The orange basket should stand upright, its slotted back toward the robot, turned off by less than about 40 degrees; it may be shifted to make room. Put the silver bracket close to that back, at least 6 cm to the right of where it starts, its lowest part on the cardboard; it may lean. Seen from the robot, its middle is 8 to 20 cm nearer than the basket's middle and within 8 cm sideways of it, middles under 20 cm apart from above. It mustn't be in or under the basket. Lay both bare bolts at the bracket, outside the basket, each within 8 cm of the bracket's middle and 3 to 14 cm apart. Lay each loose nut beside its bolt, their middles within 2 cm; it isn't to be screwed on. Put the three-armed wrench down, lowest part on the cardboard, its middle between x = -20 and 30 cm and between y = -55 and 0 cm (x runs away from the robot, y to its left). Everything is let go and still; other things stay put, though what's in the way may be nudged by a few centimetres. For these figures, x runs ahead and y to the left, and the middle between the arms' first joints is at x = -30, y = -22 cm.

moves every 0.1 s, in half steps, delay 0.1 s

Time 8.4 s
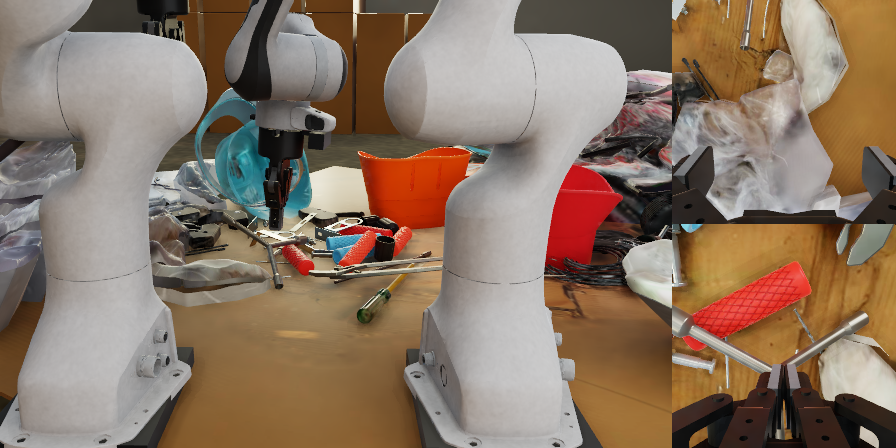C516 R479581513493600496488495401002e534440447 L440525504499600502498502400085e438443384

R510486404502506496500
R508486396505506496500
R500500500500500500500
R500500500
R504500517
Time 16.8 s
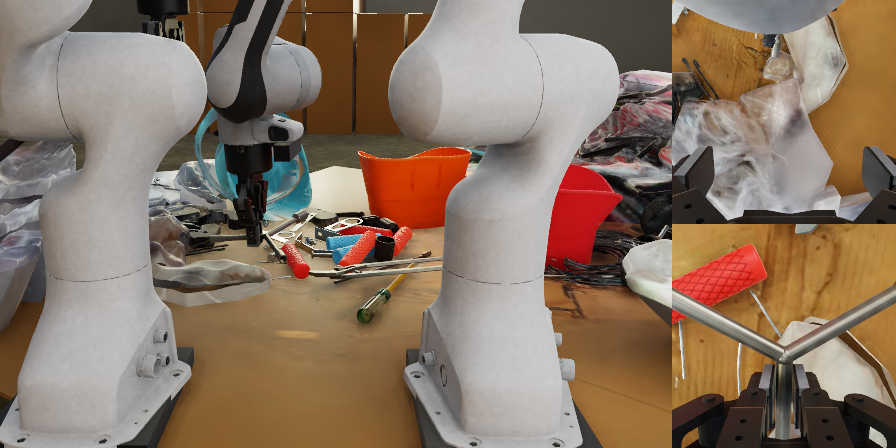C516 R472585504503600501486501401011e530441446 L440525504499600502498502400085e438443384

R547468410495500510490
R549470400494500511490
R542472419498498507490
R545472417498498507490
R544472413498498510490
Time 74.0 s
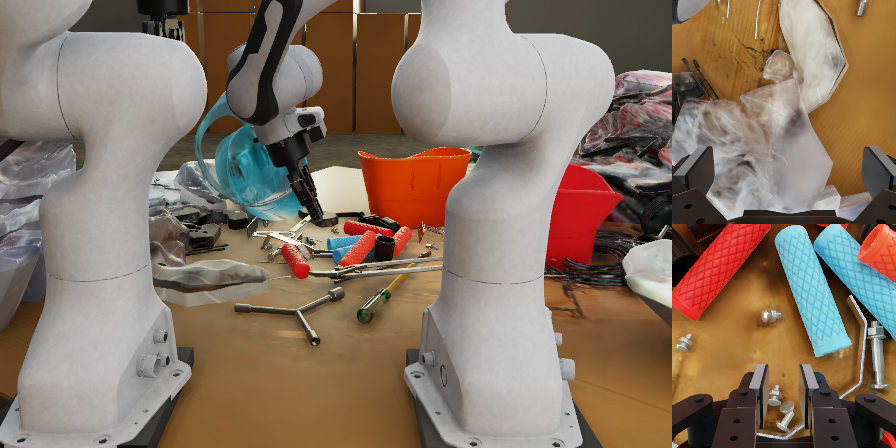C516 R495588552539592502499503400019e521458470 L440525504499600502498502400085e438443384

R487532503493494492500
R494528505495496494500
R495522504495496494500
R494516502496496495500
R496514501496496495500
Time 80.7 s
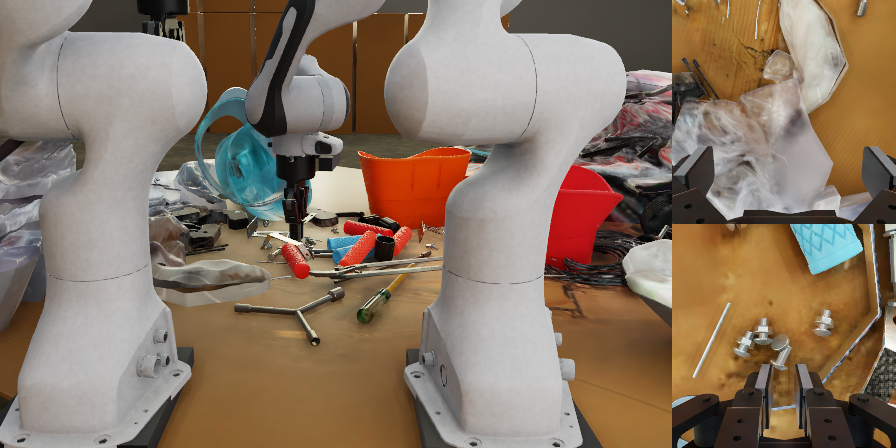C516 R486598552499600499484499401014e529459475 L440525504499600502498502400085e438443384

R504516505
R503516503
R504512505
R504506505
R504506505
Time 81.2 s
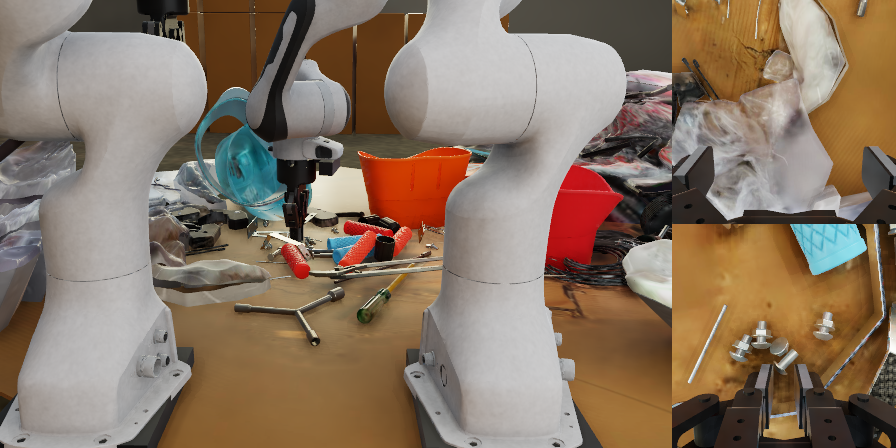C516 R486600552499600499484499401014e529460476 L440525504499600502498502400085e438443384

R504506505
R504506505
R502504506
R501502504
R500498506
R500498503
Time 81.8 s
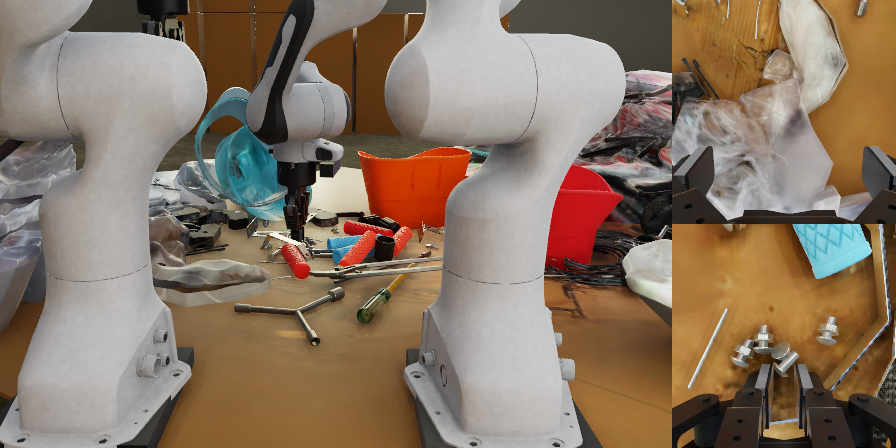C516 R486601553500600500485500401014e528461476 L440525504499600502498502400085e438443384

hold
hold
hold
hold
R503500500500514500505
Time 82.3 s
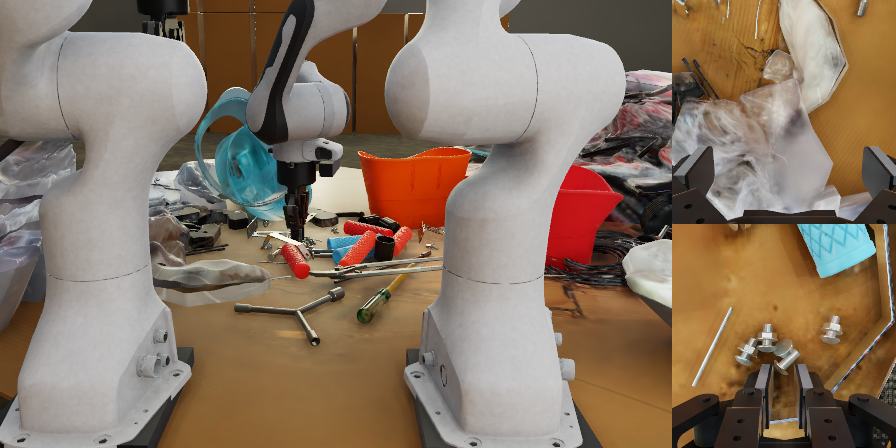C516 R486601553500600500485500401014e528461476 L440525504499600502498502400085e438443384

R503500500498526501505
R504500502498534501500
R504500502498538501500
R503500500498540501500
R500500500498542501500
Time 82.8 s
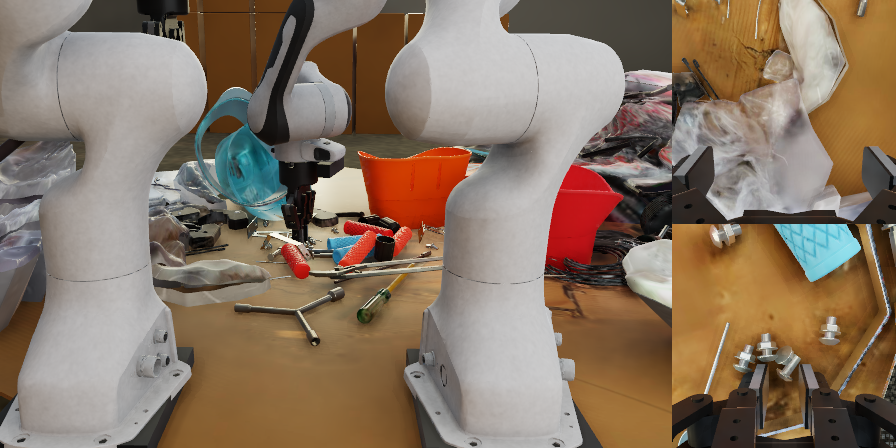C516 R488601554501600501468501405020e528461476 L440525504499600502498502400085e438443384

R499498498497530503500
R496498498498518504500
R496500498498510504500
R496500495498506504500
R496500495
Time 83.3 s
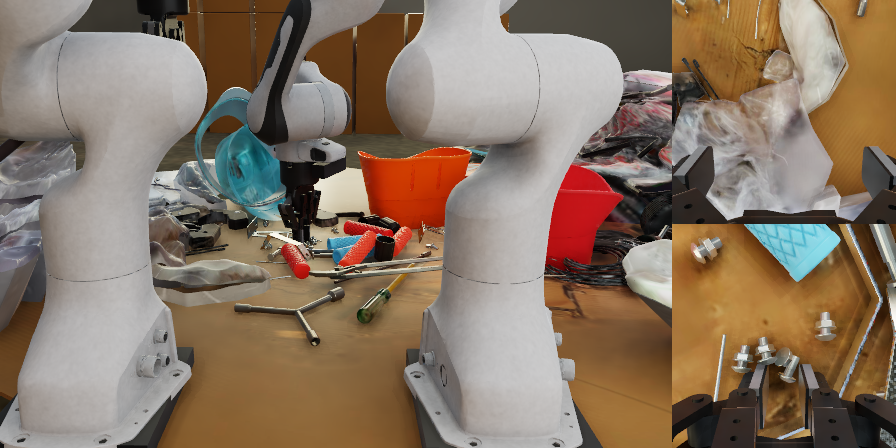C516 R488601554502600501456501410020e527461476 L440525504499600502498502400085e438443384

R496500495
R497500497
hold
hold
hold
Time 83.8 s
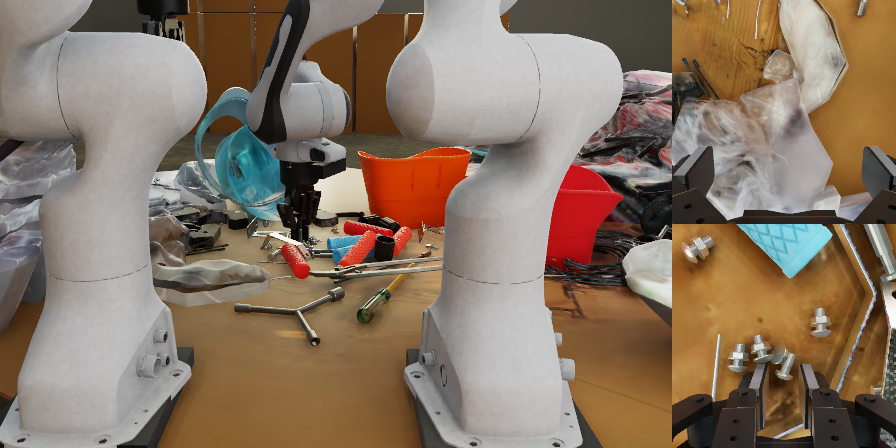C516 R488601554500600500453500412020e527461476 L440525504499600502498502400085e438443384

hold
R502500499500496500481
R500500497500498500481
R500500497500498500484
R500500497500500500489
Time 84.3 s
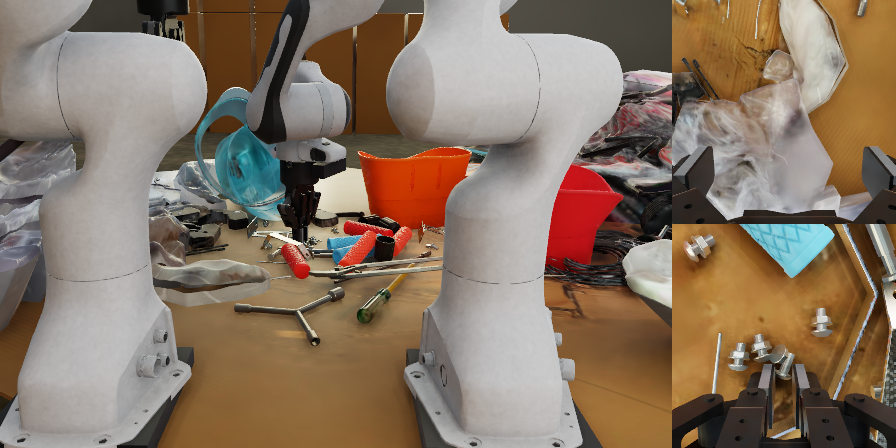C516 R488601554500600500454500411011e527461476 L440525504499600502498502400085e438443384

R500500497500500500489
R500500497500500500489
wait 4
R499472493
R497442487
R516412481499498498490
R536388477499496498490
R569406475496494495490
R594432477496492495490
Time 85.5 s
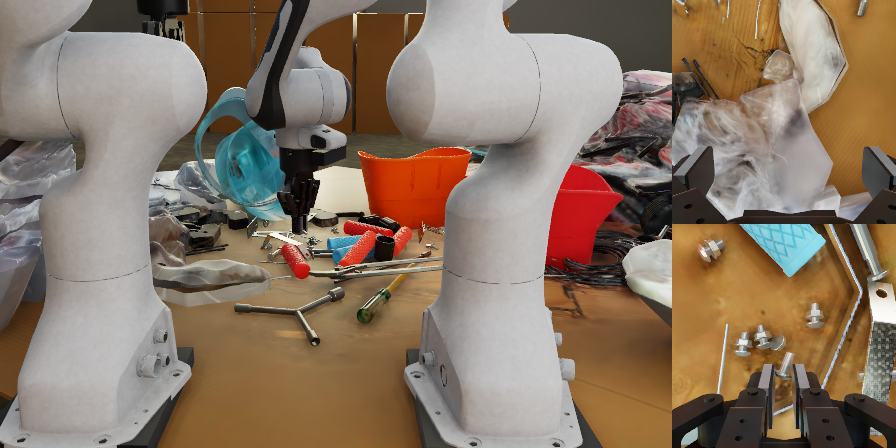C516 R488593553500600501455501410011e528457472 L440525504499600502498502400085e438443384

R611462479495490494490
R592480481493492495490
R589488484493490495490
R586486487496490495490
R593484489496488495490
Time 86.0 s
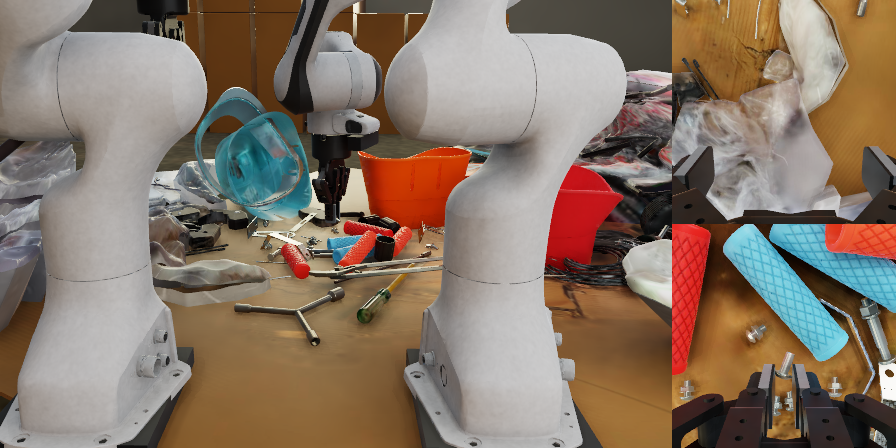C516 R505588552502600500460501408011e534451467 L440525504499600502498502400085e438443384

R576482490497490497490
R581480493499490496490
R584480494499490496490
R594482496499488496490
R578482496500490494490
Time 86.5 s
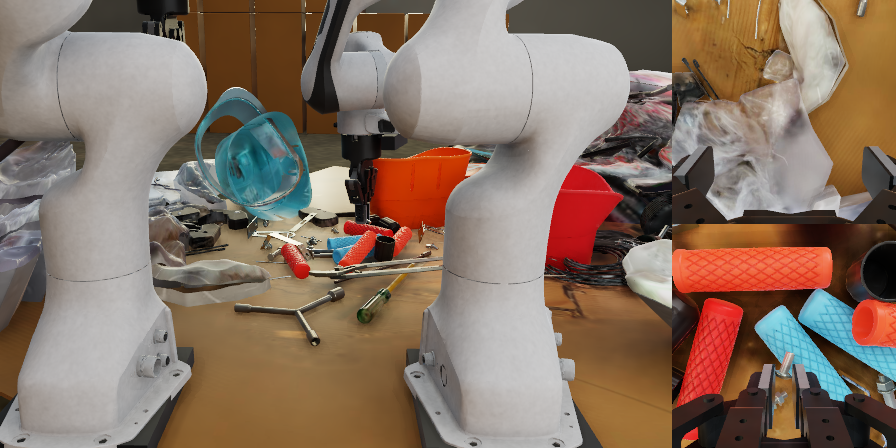C516 R518588551503600498465499406011e538449466 L440525504499600502498502400085e438443384

R582482498500488494490
R587484499500488494490
R596484502500486494490
R581484502500488494490
R585484504500488494490
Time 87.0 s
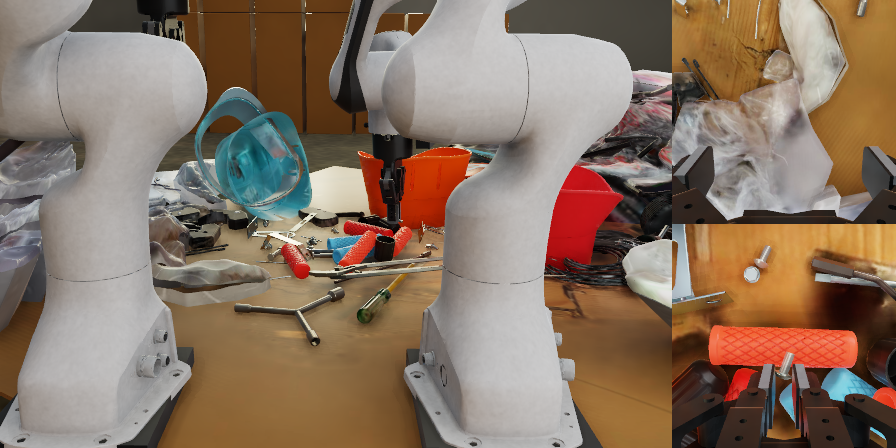C516 R535588551505600497471499404011e543448465 L440525504499600502498502400085e438443384

R586484505500488494490
R595484506500486494490
R580484505500488494490
R580498505500488494490
R575510507500490494490
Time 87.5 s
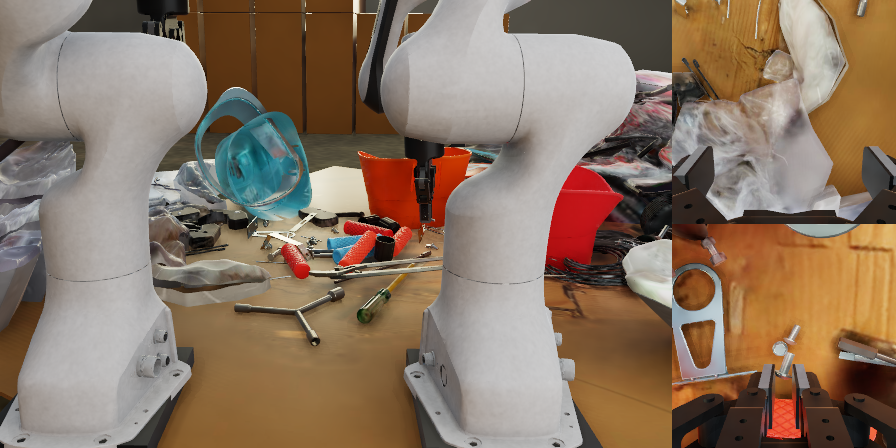C516 R549588552506600497477499403011e547448465 L440525504499600502498502400085e438443384

R572520507500490494490
R553518507500492494490
R535530507499494496490
R518536508499496496490
R511538509
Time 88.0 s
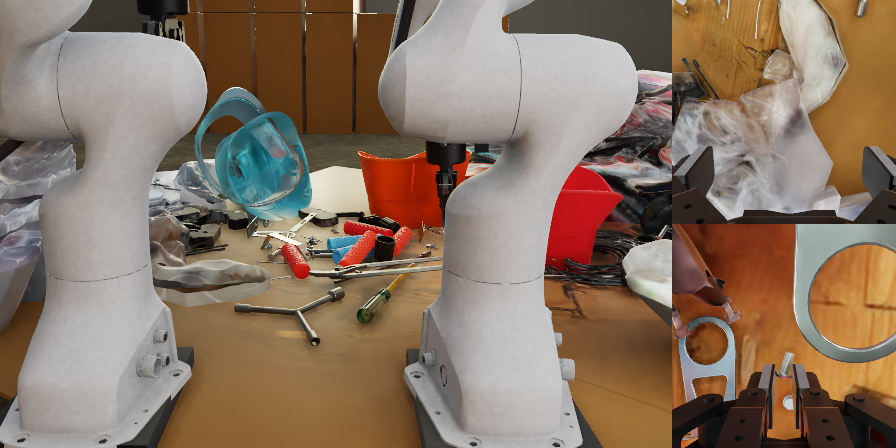C516 R560591551507600498481499402011e550449467 L440525504499600502498502400085e438443384

R511536509
R510528512
R512522514
R510518515
R512516516
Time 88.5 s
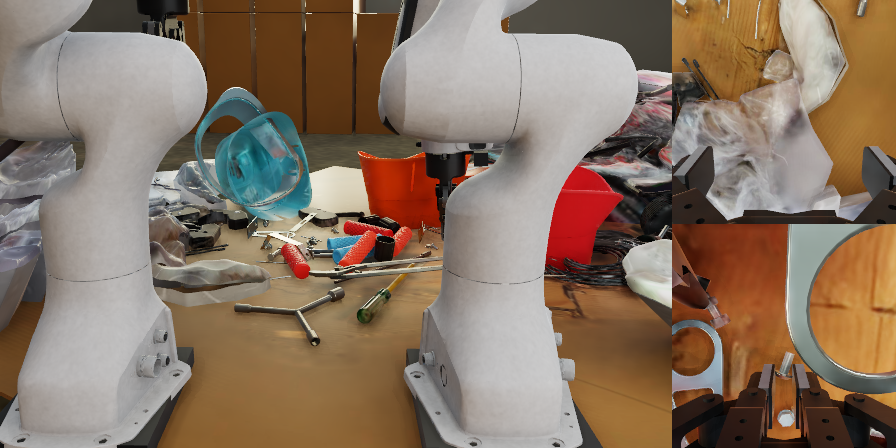C516 R559597550507600498481499402011e550452471 L440525504499600502498502400085e438443384

R512516516
R512518516
R512516516
R510512518
R511506519
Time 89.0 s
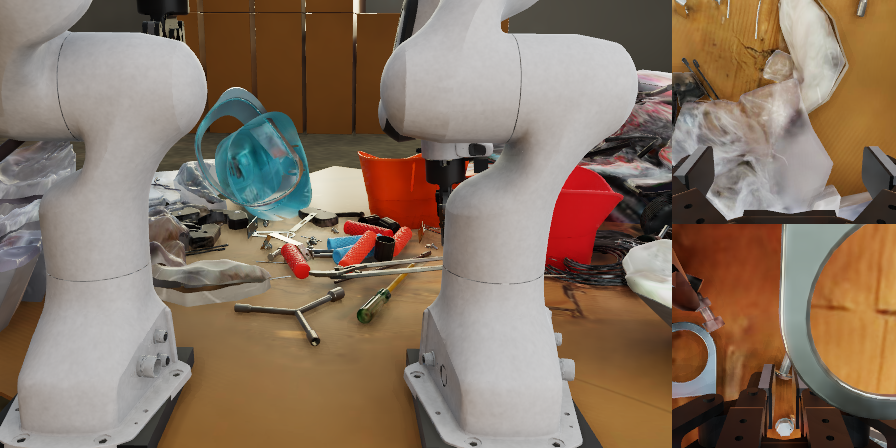C516 R560599550507600498481499402011e550453472 L440525504499600502498502400085e438443384

R511502519
R511500519
R510500518
R509502513
R507502508
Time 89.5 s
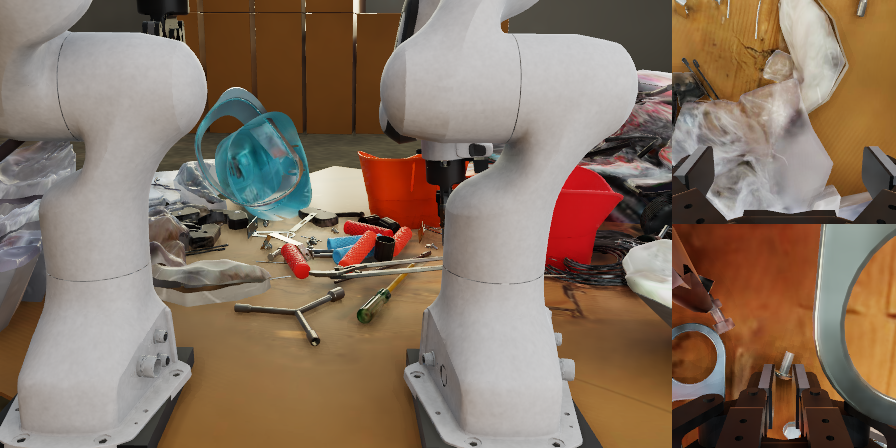C516 R560600552508600498483500401011e550454473 L440525504499600502498502400085e438443384

R503502503
hold
R497500497
R496498495
R496498495
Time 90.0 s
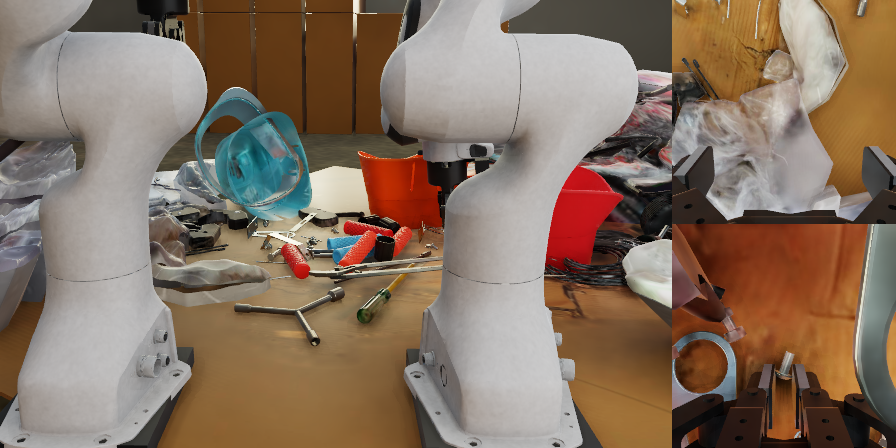C516 R561600553509600498482500402011e551455474 L440525504499600502498502400085e438443384

R495496497
R496496498
R499496498
hold
hold
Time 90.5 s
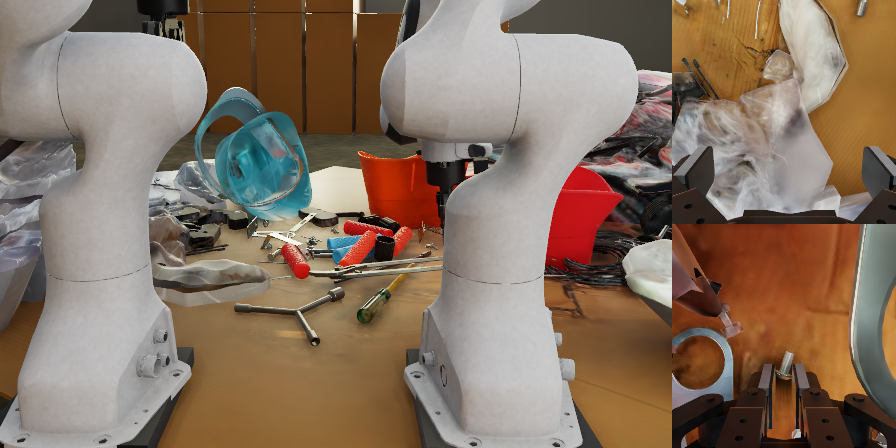C516 R561600553509600498482499402011e551455474 L440525504499600502498502400085e438443384

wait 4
R499496498501498502514
R499496498501498502509
R500496497500498500509
hold
R500472497
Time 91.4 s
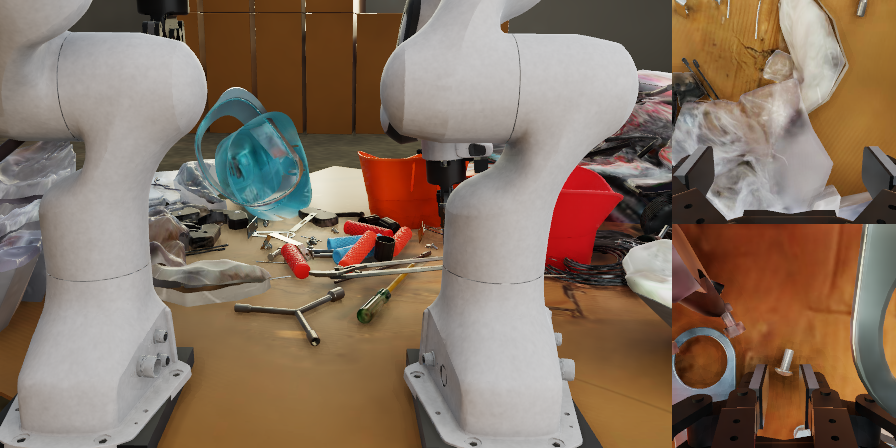C516 R561600553509600498482500402020e551454473 L440525504499600502498502400085e438443384

R499446496
R479420494500496500500
R459404493501494502500
R431426488501488504500
R412456481501484504500
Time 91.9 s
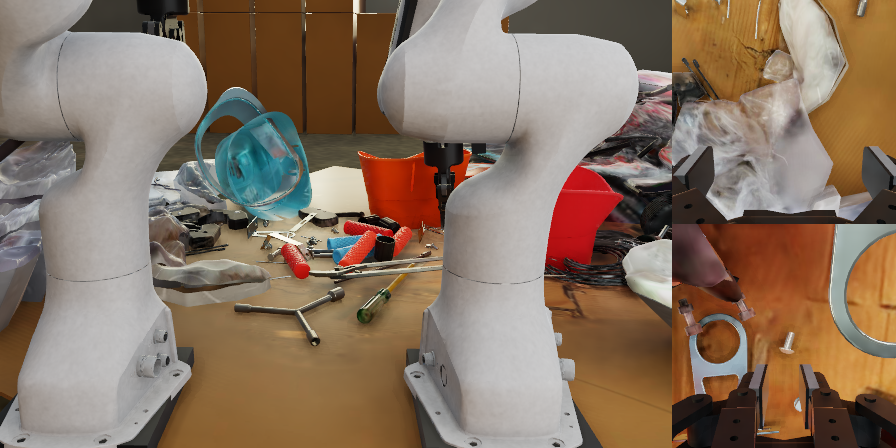C516 R558590554509600498483500401020e550450468 L440525504499600502498502400085e438443384

R400486478498482504500
R425504480498488504500
R426510484498488504500
R424508489498490504500
R413506491501488504500
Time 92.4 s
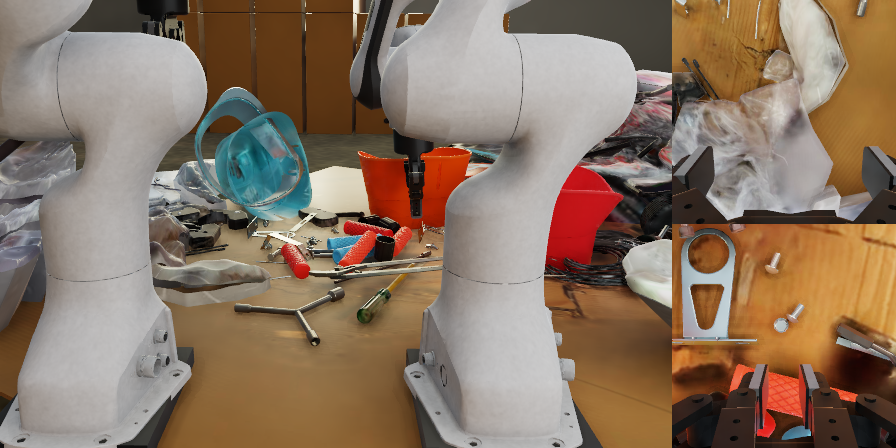C516 R543585552507600499493499400020e547447464 L440525504499600502498502400085e438443384

R428504493501492504500
R424504494501492504500
R418504497501492504500
R408504497500490506500
R425506501501494504500
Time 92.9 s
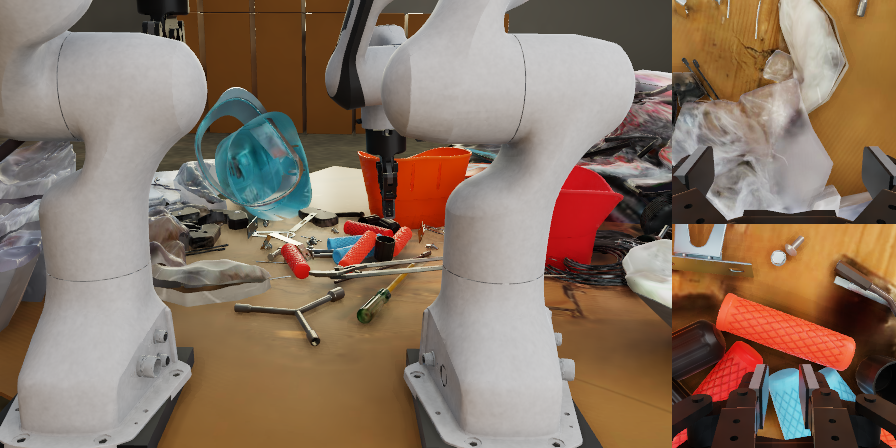C516 R529585550506600499503499400020e544447463 L440525504499600502498502400085e438443384

R420506505500494506500
R417506511500492506500
R405508513500490506500
R423512511498494504500
R418516512497494505500
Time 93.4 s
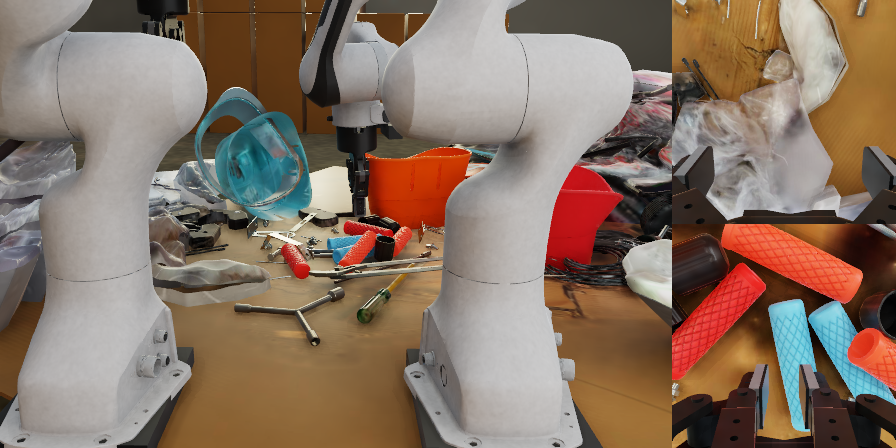C516 R515584549504600501511500401020e540447463 L440525504499600502498502400085e438443384

R412518515497494505500
R401518517497492505500
R421520515497494505500
R422530514497494505500
R430538513497496505500
